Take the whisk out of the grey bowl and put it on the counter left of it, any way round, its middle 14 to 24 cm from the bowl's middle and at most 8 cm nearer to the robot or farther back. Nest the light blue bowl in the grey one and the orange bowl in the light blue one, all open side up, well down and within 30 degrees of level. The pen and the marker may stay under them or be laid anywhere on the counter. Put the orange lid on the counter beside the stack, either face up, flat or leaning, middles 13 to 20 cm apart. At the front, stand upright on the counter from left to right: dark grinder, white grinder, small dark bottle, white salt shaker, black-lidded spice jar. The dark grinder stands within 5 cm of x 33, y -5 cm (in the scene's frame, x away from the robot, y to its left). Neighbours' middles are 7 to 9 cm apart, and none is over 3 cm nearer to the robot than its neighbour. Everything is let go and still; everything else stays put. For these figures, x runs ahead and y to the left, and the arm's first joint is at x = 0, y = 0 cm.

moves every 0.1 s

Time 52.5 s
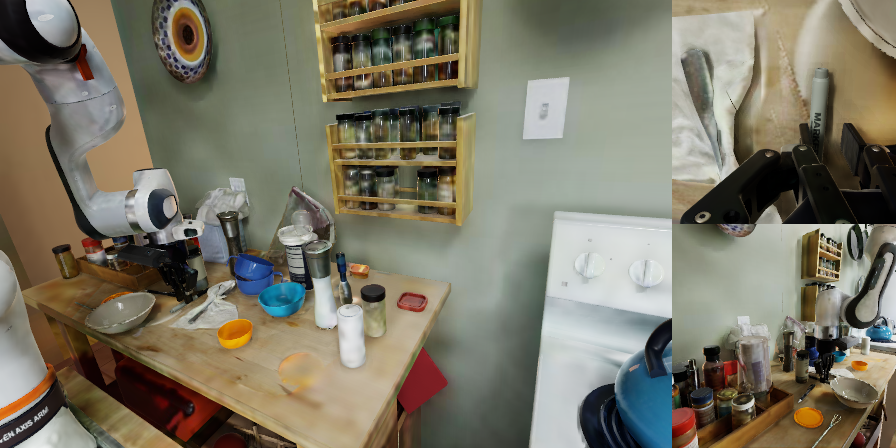C520 R388617453501600499413501549027e390466376

R499504503
R500502502
hold
hold
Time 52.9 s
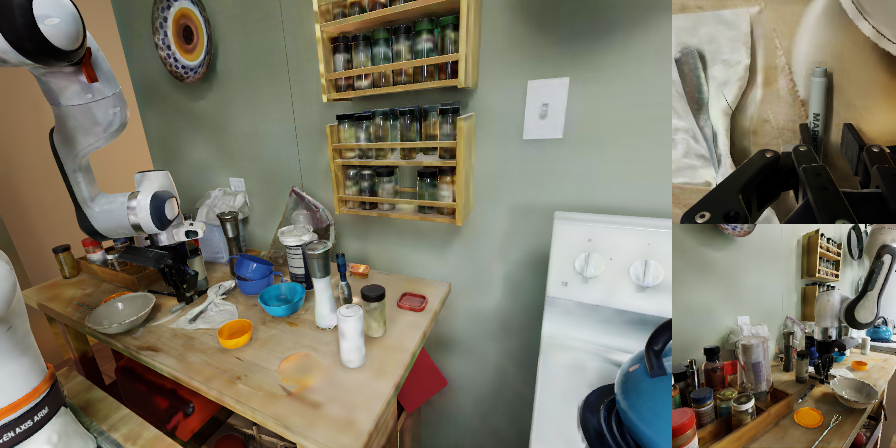C520 R388618453500600499413501549027e391467377

hold
hold
hold
hold
R500481500
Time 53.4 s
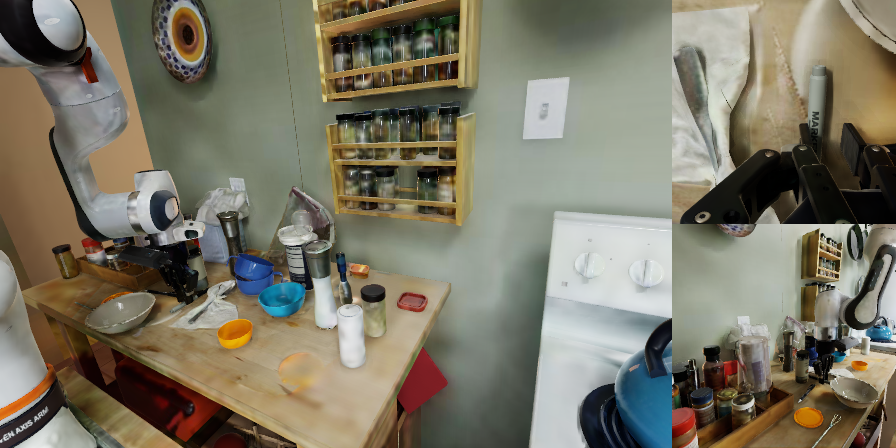C520 R388618454500600500413500549027e391467376

R501462500
R512450494499495497500
R525444485497490494500
R549448472496482488508
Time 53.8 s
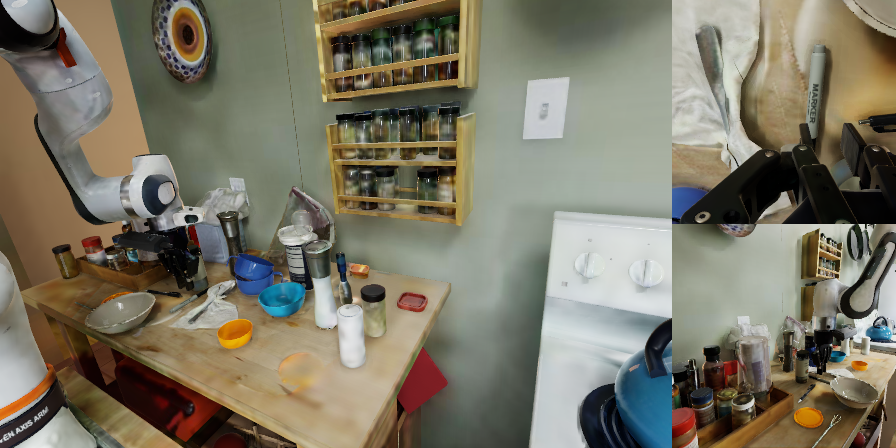C520 R390609456502600501412501547027e387464371

R567455462494477485508
R580469458493473483505
R588481458492472481500
R585488460492473483500
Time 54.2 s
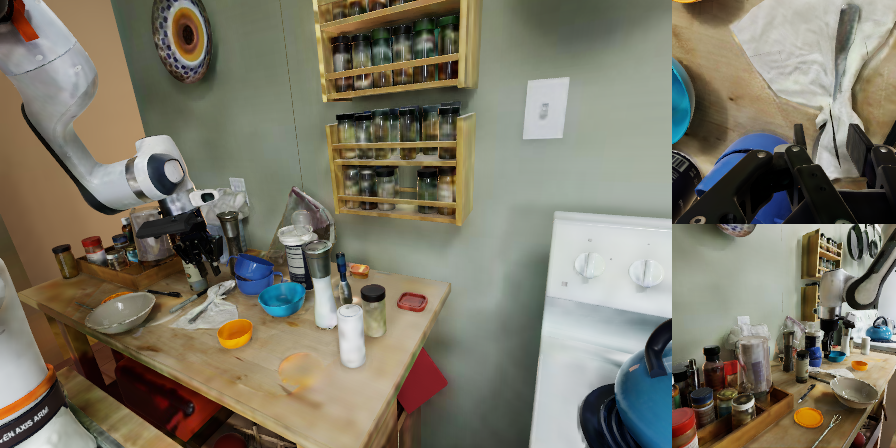C520 R415598448521598499405520522035e382460360

R580490463493476485500
R567494470495482490500
R556497475497487494500
R539505481498493498500
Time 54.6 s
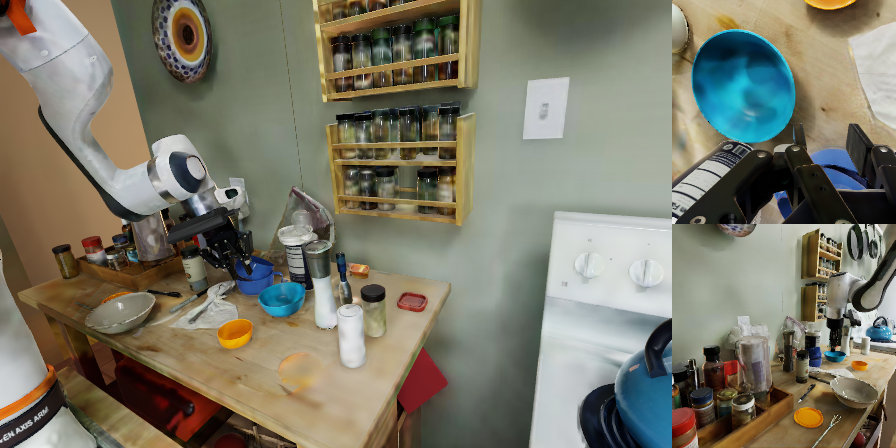C520 R436597441531595499405531507035e385460359

R527512486499496500500
R512516491499497501500
R504517495499497502500
R500512497
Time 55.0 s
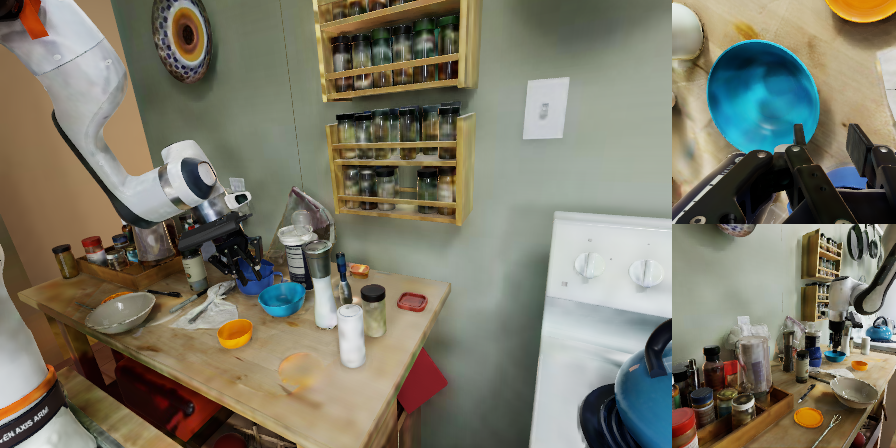C520 R440600439531595499405531504035e388461360

R500506498
R502502498
R503500498
R503499498
R503499498
R503499498
R503499498
R503499498
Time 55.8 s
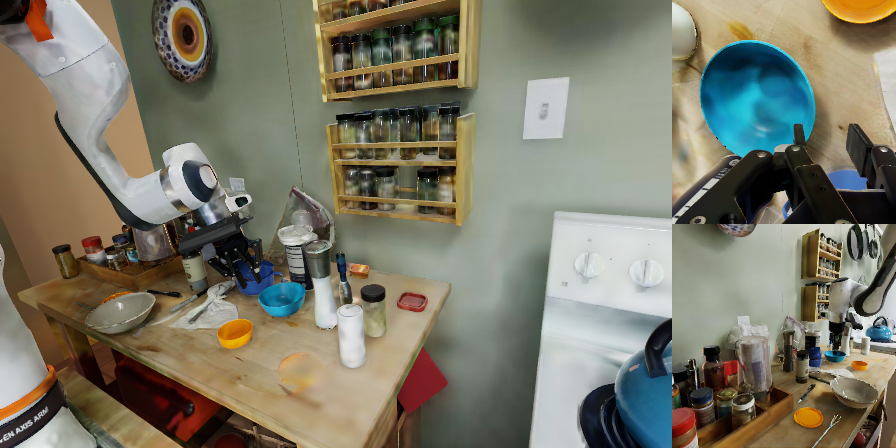C520 R440601439531595499405531504035e389461361

R502500498
hold
hold
hold
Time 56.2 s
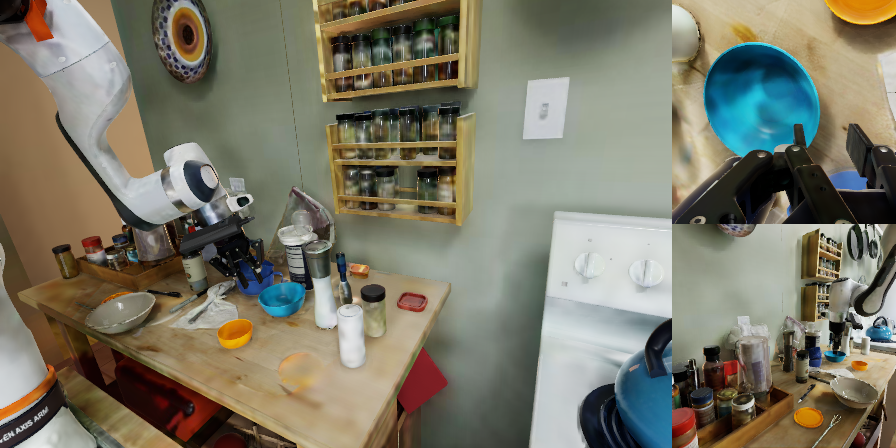C520 R441601439531595499405531504035e389461361

hold
hold
hold
hold
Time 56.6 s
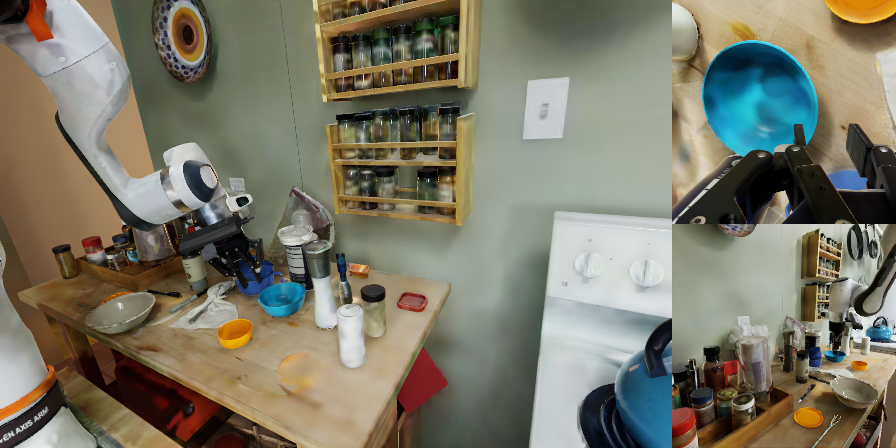C520 R440601439531595499405531504035e389461361

hold
R505517497
R510533496
R510537497
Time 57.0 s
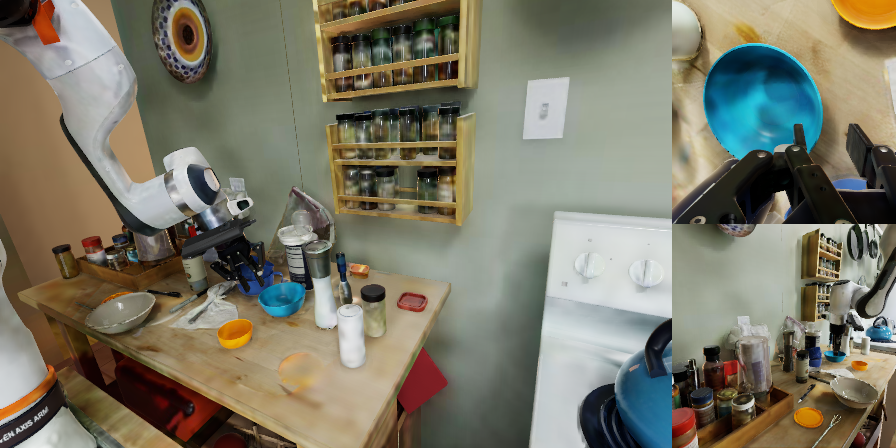C520 R442605438532595499405532501035e392462362

R509535499501503501500
R507524504501503501500
R507514507501503500500
R505506508501503500500
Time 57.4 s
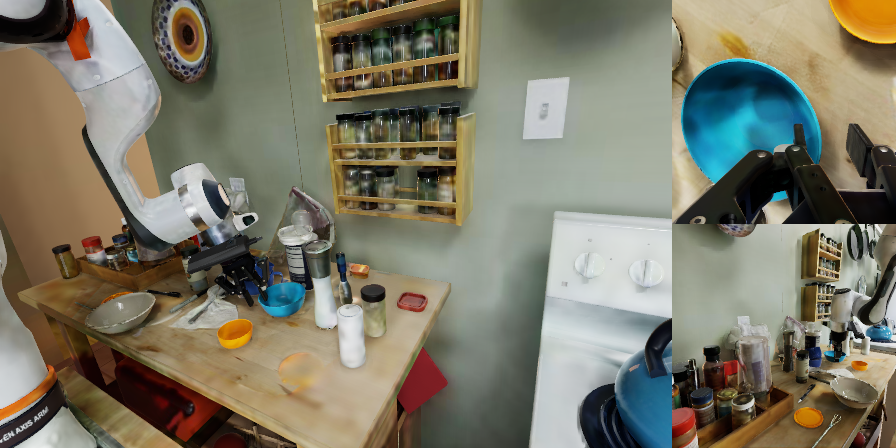C520 R443612436531595499405531501035e398464366

R505502507501503500500
R504501506501503499464
R504501505501503499464
R503501504501503500468
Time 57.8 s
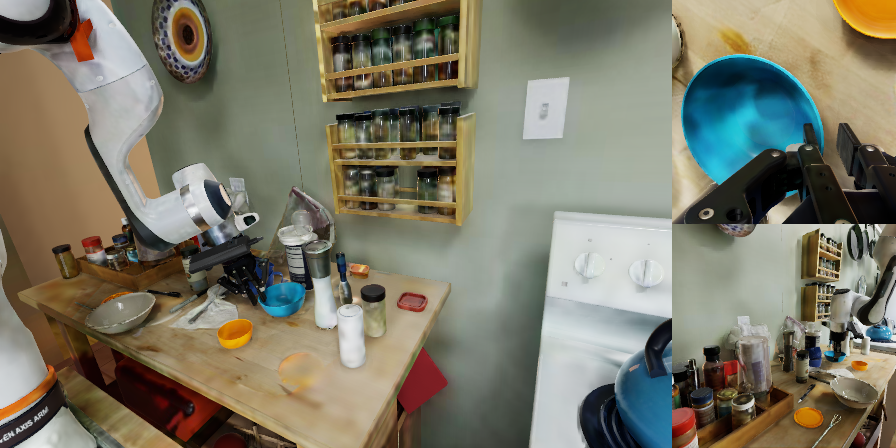C520 R443612437531595499405531501016e399465367

R503501504501503500478
R503501504501503500488
R503502504501503500494
R502502503501503500494
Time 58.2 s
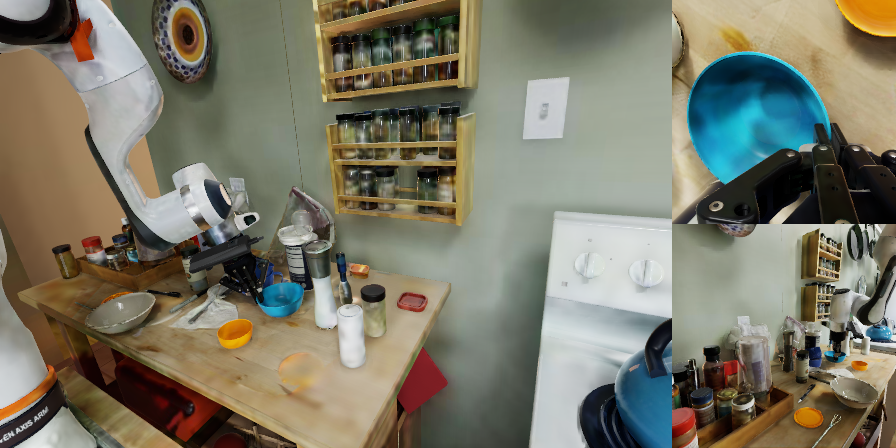C520 R443612437531595499405531501005e399465367

R502502503501503500494
R502502503501503500494
R502502503501503500494
R502502503501503500494
R502502503
R501489502
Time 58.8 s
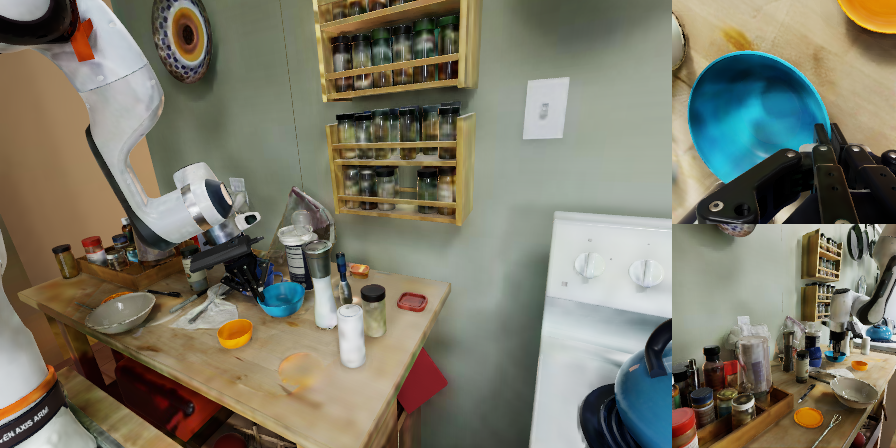C520 R444612438531595499405531503005e399465367

R500476502
R499469501
R499464500
R498471497498498498495
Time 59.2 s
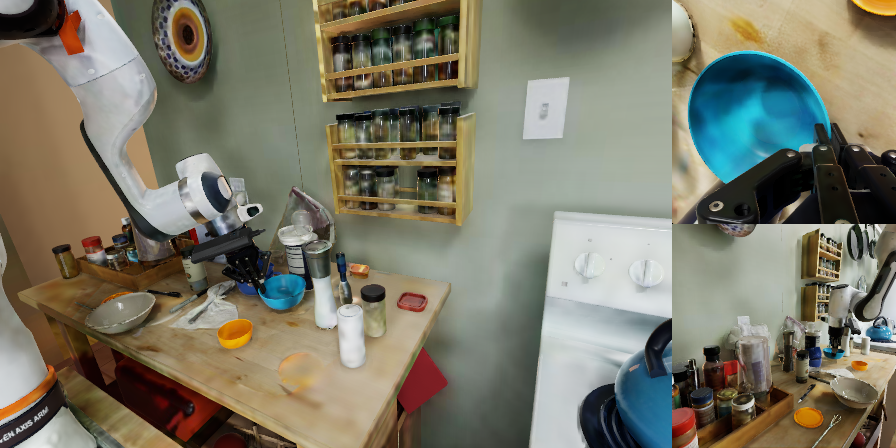C520 R445607440529596501405529506005e396464365

R497480493497498498495
R495489490496499499495
R494493489496499499495
R494494490497499500495
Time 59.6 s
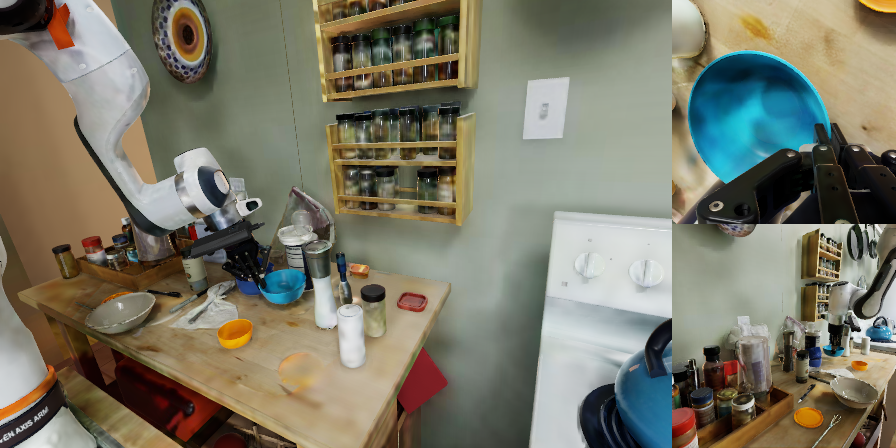C520 R445604440531595501405530505005e394463363

R494493491497499500495
R494493491497499499495
R495493492497498499495
R495493492497498499495
R495493492497498499495
R495493492497498499495
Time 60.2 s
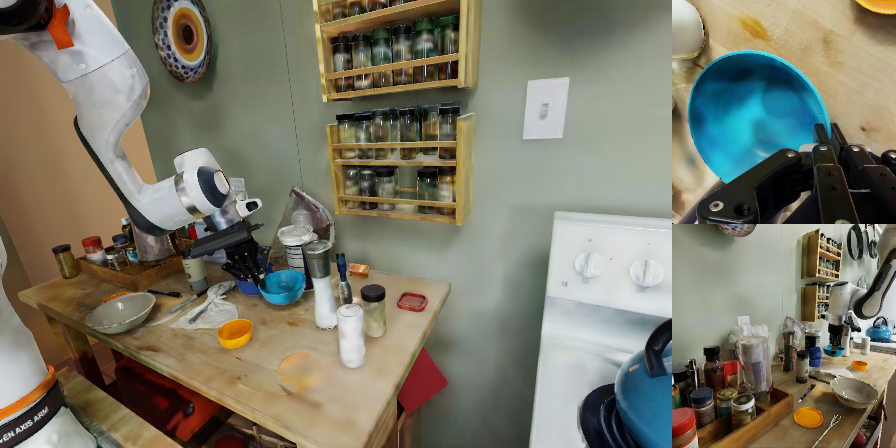C520 R445604440530595501405530506005e394463363

R495493492497498499495
R496493492
R497493494
R498495496
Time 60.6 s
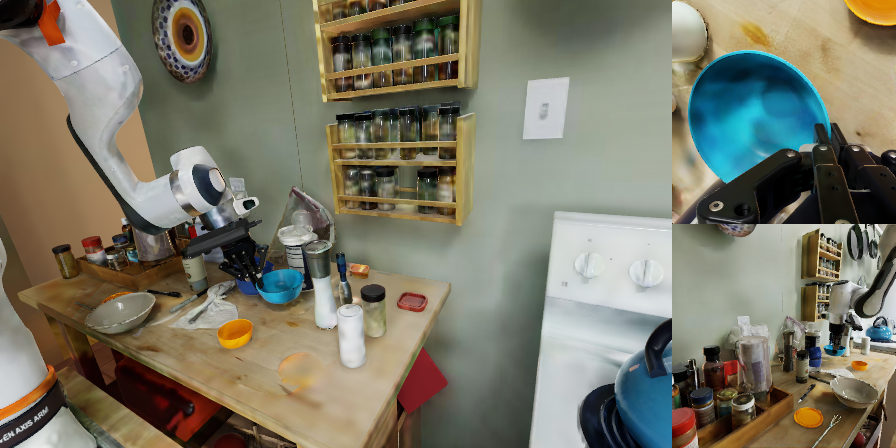C520 R444603439531595499405531503005e392462362

R499498497
hold
hold
hold
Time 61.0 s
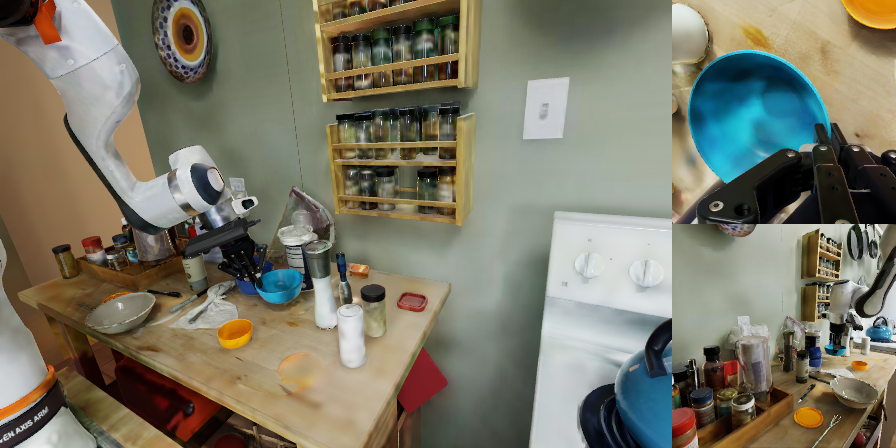C520 R444603438531595499405531503005e391461361

hold
hold
R492485497
R484471495500501500495
R459463490500504500495
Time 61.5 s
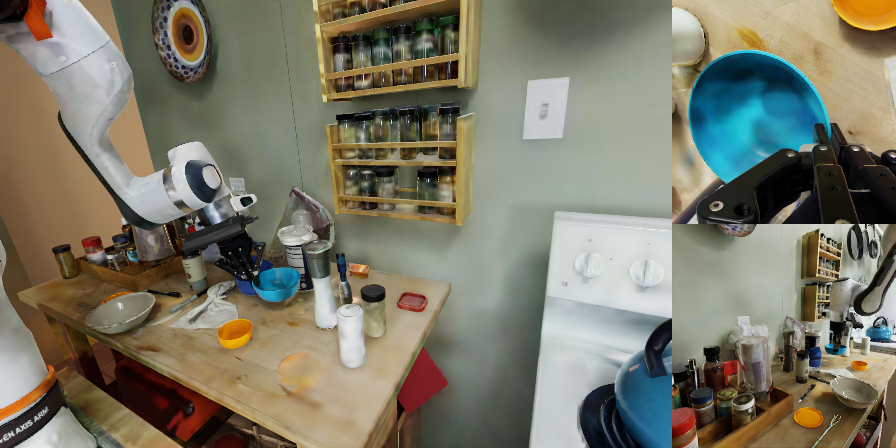C520 R441600438529596498404529504005e387461359

R438461484500507498495
R420467483500510498495
R413472484500513497495
R414478492501516497495
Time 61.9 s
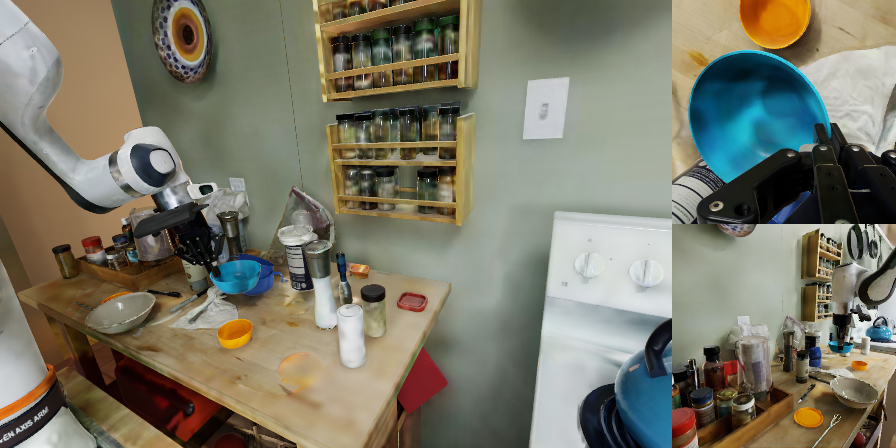C520 R417591435528596494405529512005e372459348

R416482500502518497495
R418487506502520497495
R419490511502520498495
R418492514502520498495
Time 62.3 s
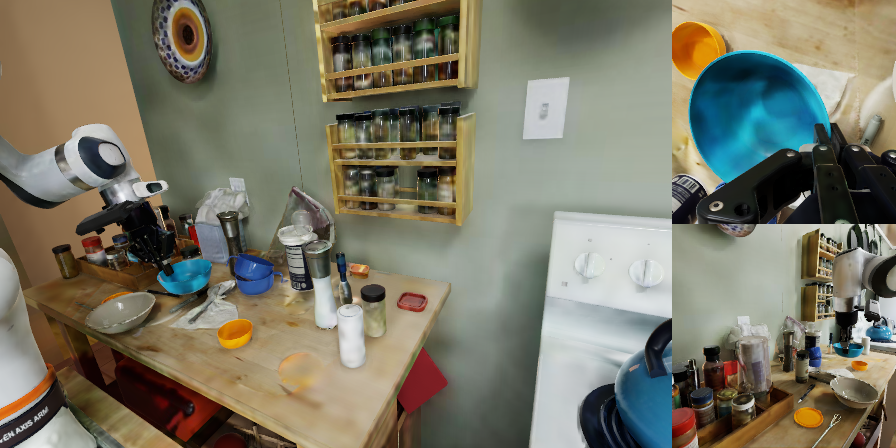C520 R390588434529595490409531528005e364459341

R417492517501520499495
R416495517501519500495
R414498517500518501495
R422504516500515502495
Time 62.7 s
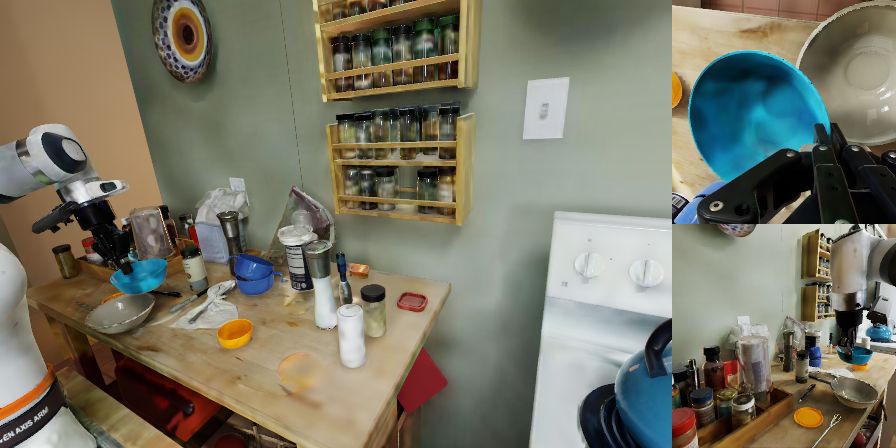C520 R366586435530594487415533542005e362460343

R429508515500513503495
R447515514499511503495
R461520514499509503495
R481520514499506502495
